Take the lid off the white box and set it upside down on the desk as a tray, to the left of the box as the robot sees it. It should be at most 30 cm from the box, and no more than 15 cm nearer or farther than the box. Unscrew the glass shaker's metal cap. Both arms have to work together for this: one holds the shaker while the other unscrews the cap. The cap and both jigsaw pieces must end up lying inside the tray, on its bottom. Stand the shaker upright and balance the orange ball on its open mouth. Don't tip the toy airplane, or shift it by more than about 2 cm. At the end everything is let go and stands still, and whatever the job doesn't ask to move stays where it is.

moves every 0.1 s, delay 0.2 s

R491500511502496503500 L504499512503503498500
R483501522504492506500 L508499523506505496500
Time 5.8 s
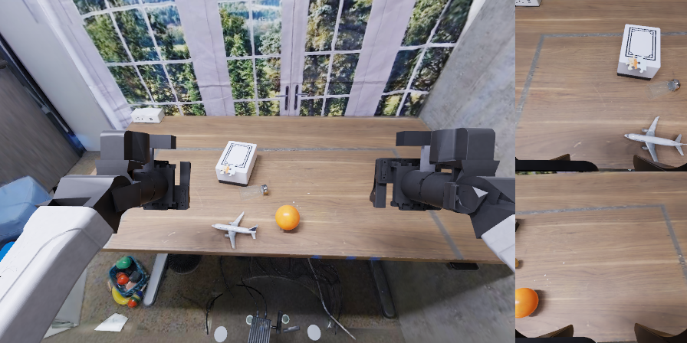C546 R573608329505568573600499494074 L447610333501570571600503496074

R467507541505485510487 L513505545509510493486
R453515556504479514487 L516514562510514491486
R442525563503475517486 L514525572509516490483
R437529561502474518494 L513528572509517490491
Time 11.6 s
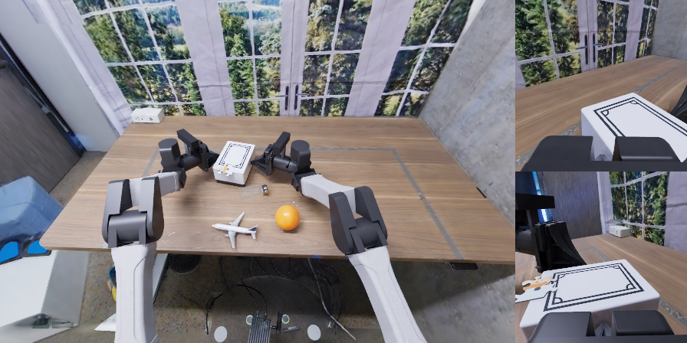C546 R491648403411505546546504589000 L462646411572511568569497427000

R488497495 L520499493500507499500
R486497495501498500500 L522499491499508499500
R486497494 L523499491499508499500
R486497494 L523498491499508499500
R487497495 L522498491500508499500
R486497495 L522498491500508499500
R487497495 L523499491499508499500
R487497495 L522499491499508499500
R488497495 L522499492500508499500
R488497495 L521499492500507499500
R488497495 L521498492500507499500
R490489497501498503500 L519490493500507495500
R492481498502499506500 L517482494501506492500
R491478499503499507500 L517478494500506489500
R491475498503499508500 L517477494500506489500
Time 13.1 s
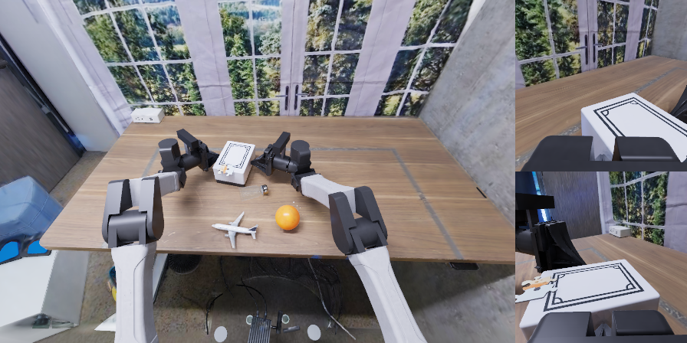C546 R491648403411504546546504589000 L462645411572511568569496428000

R491480497503498507500 L517481493500506491500
R492484497502498505500 L518486492500507493500
R492487496502498504500 L518489492501507495500
R492490496501498503500 L518492492500507497500
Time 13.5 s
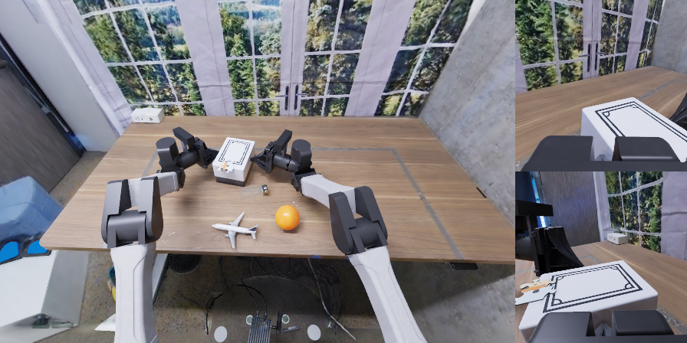C546 R491644404412499547547505588000 L462641411572506569570491429000

R491490496502497502500 L518493492501507497500
R491491496502497502500 L517494492501507498500
R492491496501497502500 L518494492501507498500
R491490496502497502500 L517494492501507498500
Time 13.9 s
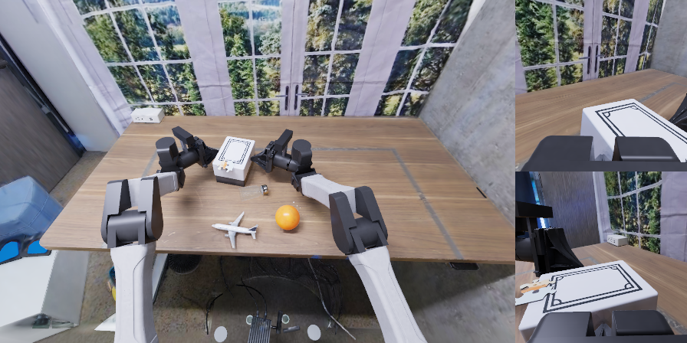C546 R491643404412499548547505588000 L462641411572505569569490429000

R491489495501497503500 L517494492500507497500
R492488495501497503500 L517494491499507497500
R491488495501497504500 L517494491500507497500
R491487495501497504500 L517494492500507497500
R491487496502497504500 L517494492500507497500
R491487496502497503500 L517494492500507497500
R491488496502497503500 L517495492500507498500
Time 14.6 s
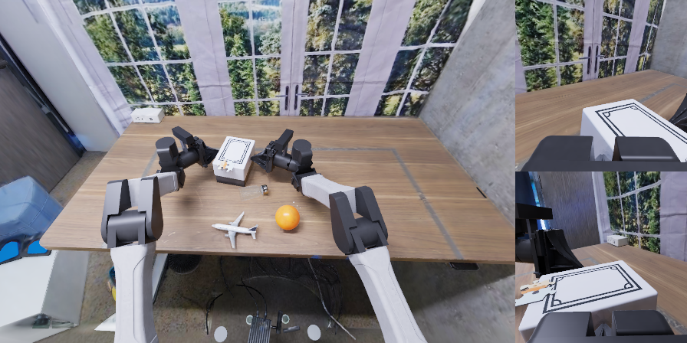C546 R491643404412498548547507588000 L462640411572504569569489429000

R491489496502497503500 L517495492500507498500
R491488496503497503500 L517495492500507498500
R491488496503497503500 L517495492500507498500
R491489496503497502500 L517495492500507498500
R491489496503497502500 L517495492500507498500
R491486495502497504500 L517493491499507496500
R491484495502497505500 L517490491498507494500
R491481495503497506500 L517488491498507493500
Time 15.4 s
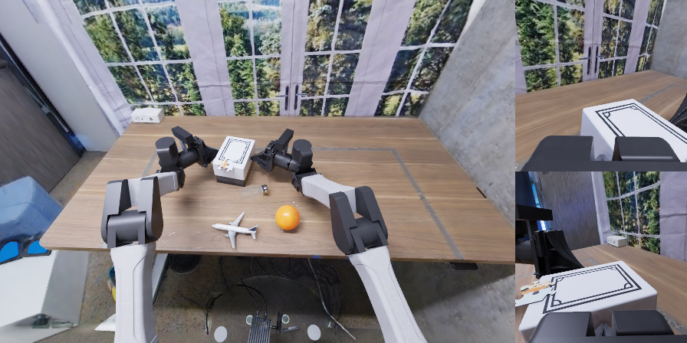C546 R491643404412498548547507588000 L462640411572504569569489429000

R491480495503497506500 L517487491499507493500
R491483495503497505500 L517488491499507494500
R491486495502497504500 L517491491500507495500
R491488495502497503500 L517493491500507497500
